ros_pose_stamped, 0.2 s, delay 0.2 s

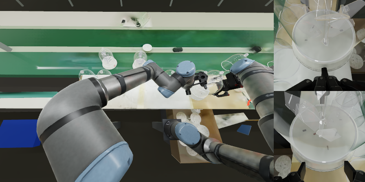R 291 -539 165, 0 52 -85, 100 0 0, 76. L 290 -381 172, -1 -52 -86, -100 -1 1, 0. Camera 71 -1 755, 33 0 -94, 0 -100 1
right_pose: {position: {x: 0.2911, y: -0.5387, z: 0.1648}, orientation: {x: -0.680, y: -0.681, z: -0.192, w: 0.193}}
right_gripper: {position: 0.0761}
left_pose: {position: {x: 0.2904, y: -0.3808, z: 0.1719}, orientation: {x: 0.686, y: -0.677, z: 0.186, w: 0.192}}
left_gripper: {position: 0.0004}

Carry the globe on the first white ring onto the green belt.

right_pose: {position: {x: 0.3307, y: -0.5221, z: 0.2155}, orientation: {x: -0.674, y: -0.686, z: -0.192, w: 0.197}}
right_gripper: {position: 0.0752}
left_pose: {position: {x: 0.3276, y: -0.3702, z: 0.2276}, orientation: {x: 0.687, y: -0.672, z: 0.196, w: 0.194}}
left_gripper: {position: 0.0000}
